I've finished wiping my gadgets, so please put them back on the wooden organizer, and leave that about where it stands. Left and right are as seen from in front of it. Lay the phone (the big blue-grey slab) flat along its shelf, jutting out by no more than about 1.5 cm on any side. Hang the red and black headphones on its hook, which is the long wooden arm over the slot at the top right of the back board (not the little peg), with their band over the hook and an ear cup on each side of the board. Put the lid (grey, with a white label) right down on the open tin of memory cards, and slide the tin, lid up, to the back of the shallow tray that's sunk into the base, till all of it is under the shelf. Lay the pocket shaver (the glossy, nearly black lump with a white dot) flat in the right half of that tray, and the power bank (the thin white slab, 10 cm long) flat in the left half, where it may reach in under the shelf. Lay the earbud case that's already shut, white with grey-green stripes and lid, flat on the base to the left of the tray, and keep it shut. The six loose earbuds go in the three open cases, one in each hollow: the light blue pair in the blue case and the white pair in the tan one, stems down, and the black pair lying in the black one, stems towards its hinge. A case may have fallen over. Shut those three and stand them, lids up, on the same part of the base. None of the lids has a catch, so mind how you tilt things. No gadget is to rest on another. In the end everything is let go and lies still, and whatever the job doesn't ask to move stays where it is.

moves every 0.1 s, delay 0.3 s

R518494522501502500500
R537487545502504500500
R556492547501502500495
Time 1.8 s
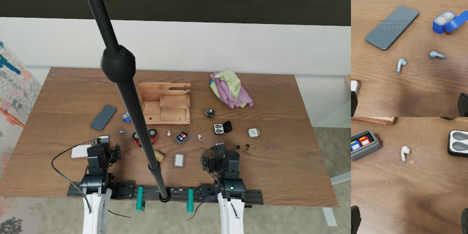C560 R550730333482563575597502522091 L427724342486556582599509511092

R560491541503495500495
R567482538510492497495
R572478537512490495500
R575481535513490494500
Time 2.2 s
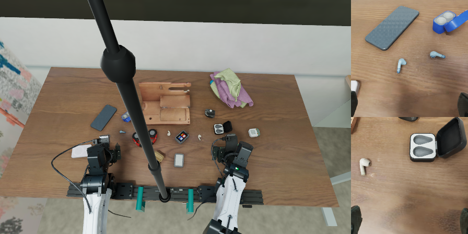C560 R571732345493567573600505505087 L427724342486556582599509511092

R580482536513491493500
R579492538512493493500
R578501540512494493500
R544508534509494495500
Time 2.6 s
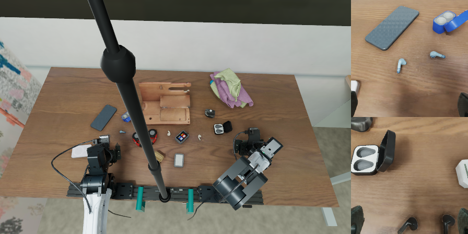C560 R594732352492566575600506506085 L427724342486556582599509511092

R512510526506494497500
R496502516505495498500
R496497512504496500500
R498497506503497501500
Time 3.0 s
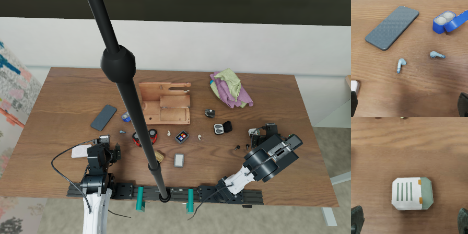C560 R615737361493562578600501508085 L427724342486556582599509511092

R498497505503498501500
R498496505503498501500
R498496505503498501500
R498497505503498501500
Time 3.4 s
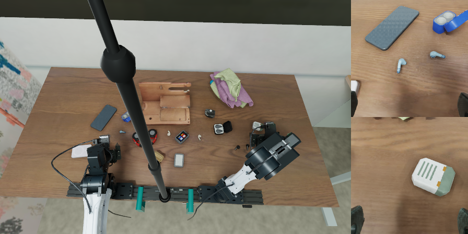C560 R615738363492561579599499510085 L427724342486556582599509511092

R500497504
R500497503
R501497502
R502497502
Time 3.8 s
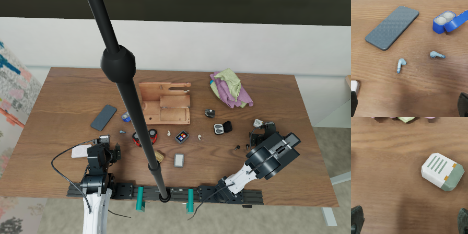C560 R614737364491560580599500512085 L427724342486556582599509511092

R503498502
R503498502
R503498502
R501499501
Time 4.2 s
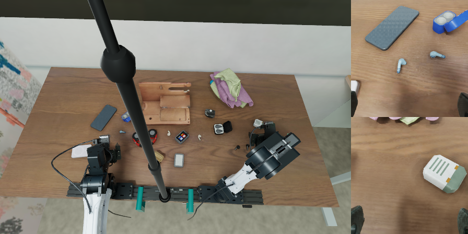C560 R614737364490559580599500512085 L427724342486556582599509511092

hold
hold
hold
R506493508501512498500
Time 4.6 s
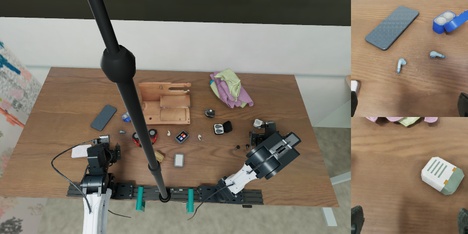C560 R614737365490558581599500512085 L427724342486556582599509511092

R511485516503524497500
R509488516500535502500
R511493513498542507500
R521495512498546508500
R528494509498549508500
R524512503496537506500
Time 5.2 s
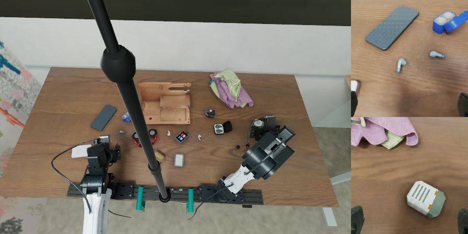C560 R617730375511552585599493492085 L427724342486556582599509511092

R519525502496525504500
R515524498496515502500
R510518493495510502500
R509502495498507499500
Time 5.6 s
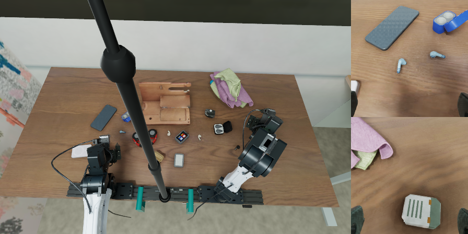C560 R619731380531555577593499463085 L427724342486556582599509511092

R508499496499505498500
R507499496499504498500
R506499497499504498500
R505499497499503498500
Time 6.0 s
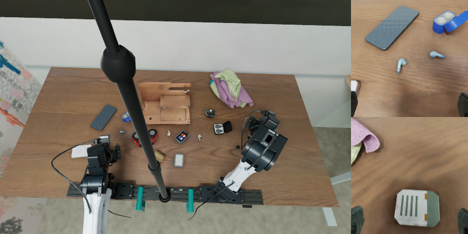C560 R621737380535558573590501456085 L427724342486556582599509511092

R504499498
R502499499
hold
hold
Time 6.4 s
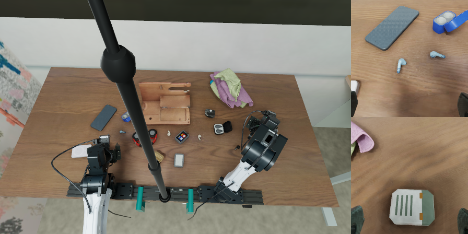C560 R622737379538559572589500454085 L427724342486556582599509511092

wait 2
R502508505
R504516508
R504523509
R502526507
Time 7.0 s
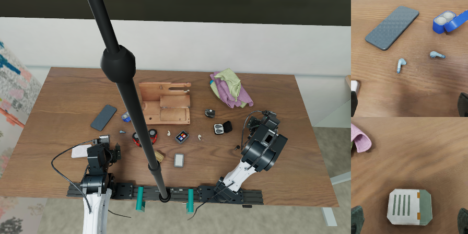C560 R622737379539558571588499453085 L427724342486556582599509511092

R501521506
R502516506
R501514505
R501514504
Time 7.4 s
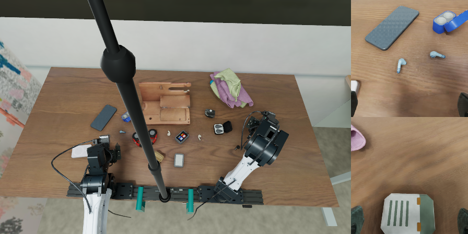C560 R624742382539558572588499453085 L427724342486556582599509511092

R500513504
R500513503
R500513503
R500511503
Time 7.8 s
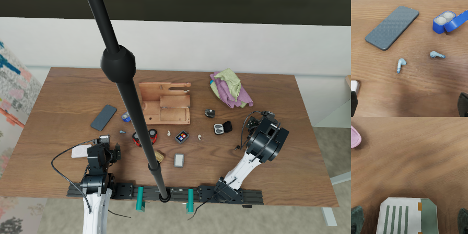C560 R625745383539558572588498453085 L427724342486556582599509511092

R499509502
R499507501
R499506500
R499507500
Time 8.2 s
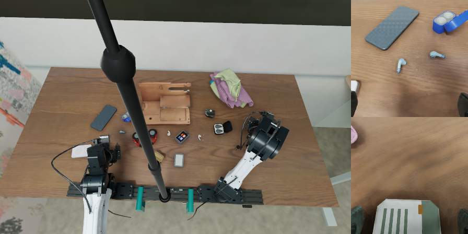C560 R626747384539558572588498453085 L427724342486556582599509511092

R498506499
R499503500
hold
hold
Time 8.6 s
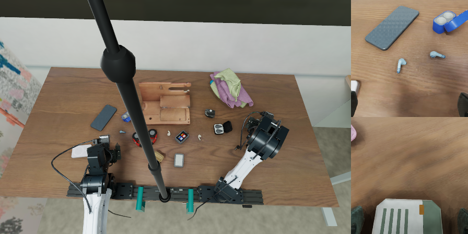C560 R625749384539559571588499453085 L427724342486556582599509511092

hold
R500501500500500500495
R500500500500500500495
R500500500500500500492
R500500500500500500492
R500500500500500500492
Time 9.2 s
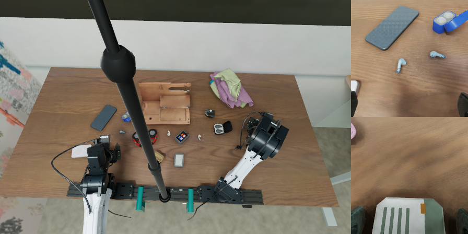C560 R625749384539559571588499453081 L427724342486556582599509511092

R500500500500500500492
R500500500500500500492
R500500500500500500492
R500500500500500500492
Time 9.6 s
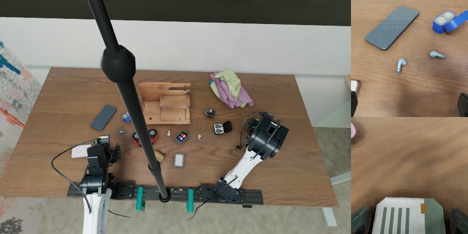C560 R625749384539559571588499453070 L427724342486556582599509511092

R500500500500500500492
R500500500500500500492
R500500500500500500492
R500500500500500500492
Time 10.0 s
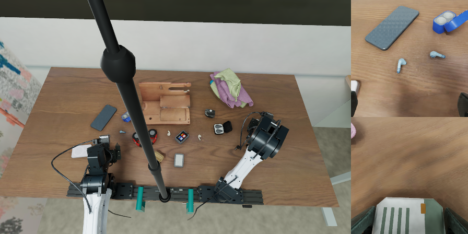C560 R625749384539559571588499453058 L427724342486556582599509511092

R500500500500500500495
R500500500500500500495
R500481500501500499506
R501461501502500499500
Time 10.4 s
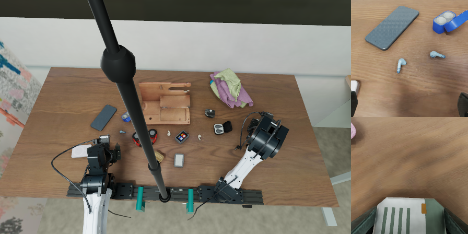C560 R625749384539559571588499453055 L427724342486556582599509511092

R473454497501499500500
R447449498502497499500
R426453498503495499500
R421465495501496500500
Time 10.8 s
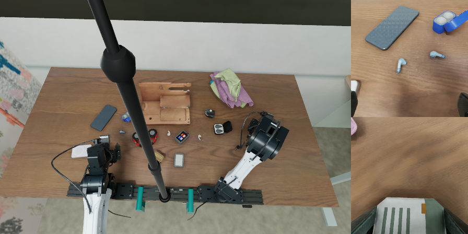C560 R623745383537562569588499453055 L427724342486556582599509511092

R425471493500498500500
R427471493501500500500
R428464498504500500500
R429458503506501500500
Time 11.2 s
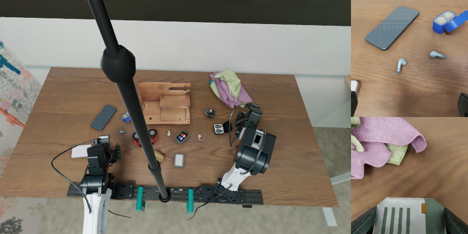C560 R599733387530561573593499463055 L427724342486556582599509511092

R430461503506501500500
R430459506508502500500
R430468505506502500500
R429478504503502500500
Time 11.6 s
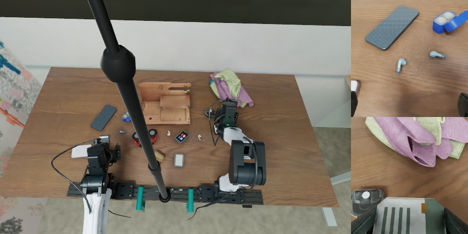C560 R569725388523562575596499472055 L427724342486556582599509511092

R429484506503501500500
R428488506503501500500
R427489508504500501500
R426488510504499501500
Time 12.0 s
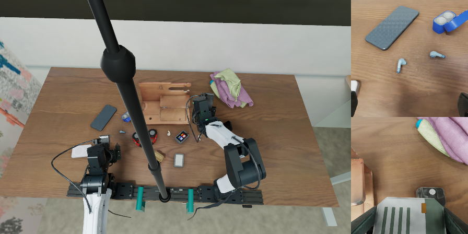C560 R536717391516561577598499480055 L427724342486556582599509511092

R426494513504498501500
R425499514504497501500
R425508518504496501500
R426515522504494501500
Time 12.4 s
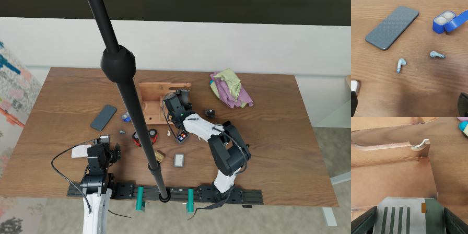C560 R508716395510560579599499488055 L427724342486556582599509511092

R435527526503493500500
R441535529502493500500
R461541530502495499500
R476544529502496499500
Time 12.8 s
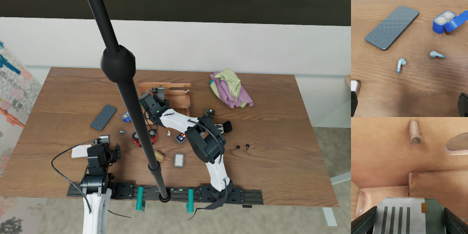C560 R480722403501558582600502497055 L427724342486556582599509511092

R490529517500497499500
R496512508500497498500
R499496506
R500490507
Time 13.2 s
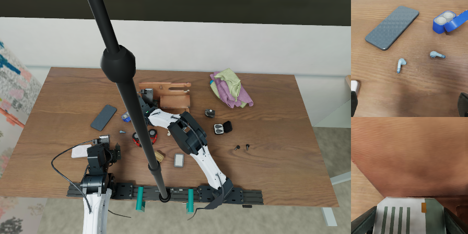C560 R469736411498556583600503500055 L427724342486556582599509511092

R501493505
R502494505
R502494505
R502495504
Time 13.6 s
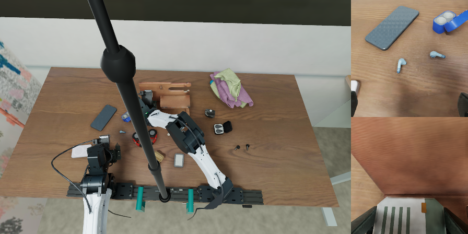C560 R468738411497557582600502502055 L427724342486556582599509511092

R501495502
R499496501
R499496500
R499496500
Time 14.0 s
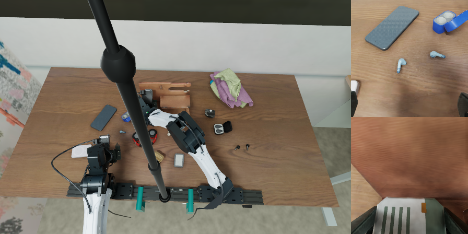C560 R469738413497556583600501502055 L427724342486556582599509511092

R499497500
R500497500
R499497500
R500497500
R500497500
R500497500
R500497500
R499497500
R500498500
R500498500
R501505499499500499500
R502510498497500498500
R502514497497500497500
R502515497497500497500
R502518499497500497500
R502521500497500496500
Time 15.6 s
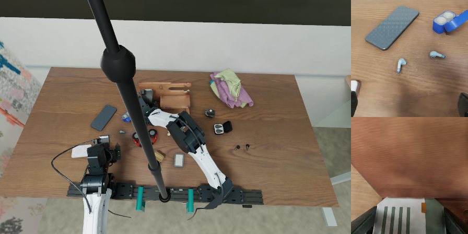C560 R469738413497557582600501503055 L427724342486556582599509511092

R502522500497500496500
R503526501496500496500
R504530503496500495500
R505532504496500495500
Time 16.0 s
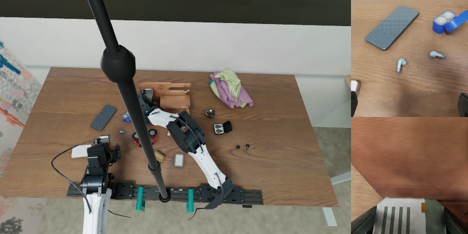C560 R469737413497556583600501503055 L427724342486556582599509511092

R506533503496500495500
R506531501496500495500
R505529499496500495500
R504527499496500496500
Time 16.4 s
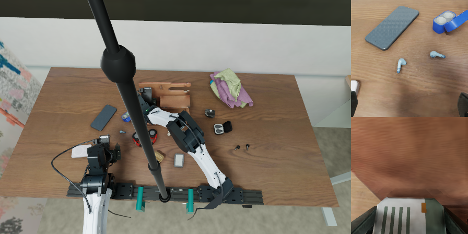C560 R468737415497556583600502502055 L427724342486556582599509511092

R504527498496500496500
R504528498496500496500
R505526497496500496500
R504516498497500497500
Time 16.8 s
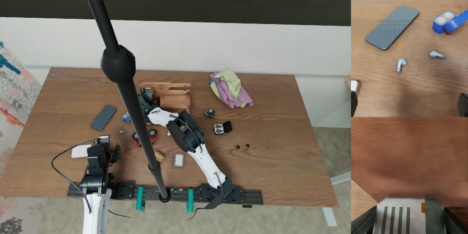C560 R468738415497556583600501502055 L427724342486556582599509511092

R502505499
hold
hold
hold
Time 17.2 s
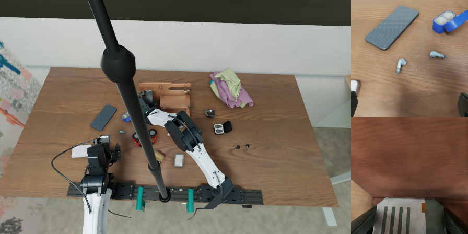C560 R470744415499559580600498502055 L427724342486556582599509511092

R500498500500500500514
R500498500501500500507
hold
hold
hold
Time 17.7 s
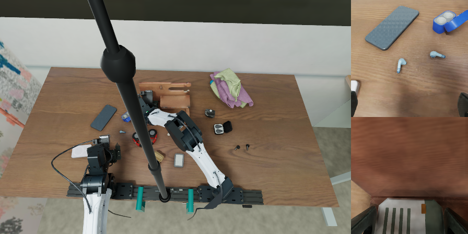C560 R470745414499560580600498502062 L427724342486556582599509511092

hold
hold
R495489488500499500500
R491478476500498500500
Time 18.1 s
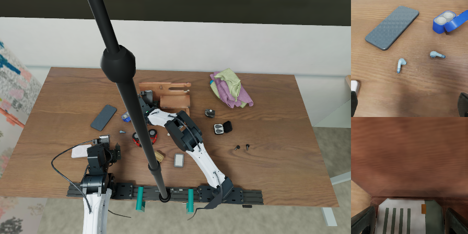C560 R470744415499559580600498503062 L427724342486556582599509511092

R494472475501498500507
R495463477502499502507
R491456475501494501506
R489455470499489499500
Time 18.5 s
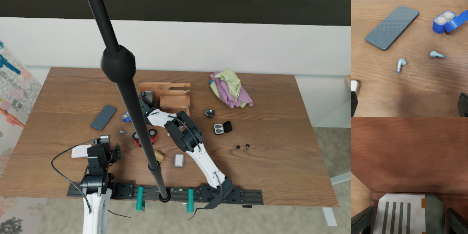C560 R469745412499561580600496504063 L427724342486556582599509511092

R492458452496477497506
R494462436493466495505
R513473431491461493505
R529480435491460493500
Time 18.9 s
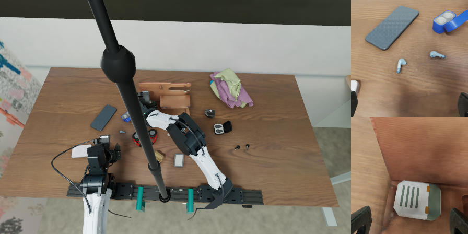C560 R467734403493562579599494513072 L427724342486556582599509511092

R538493431490460492505
R542501429490460491500
R542504427490460492500
R542505426490460493500
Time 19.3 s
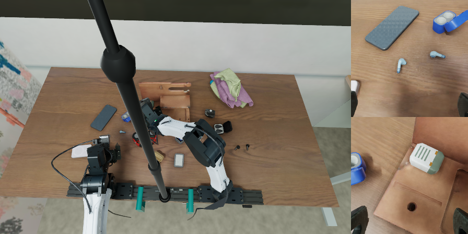C560 R474727384474570567589490544078 L427724342486556582599509511092

R544505429491461495505
R545505430491461496505
R547506431491461496506
R546505432491460497500
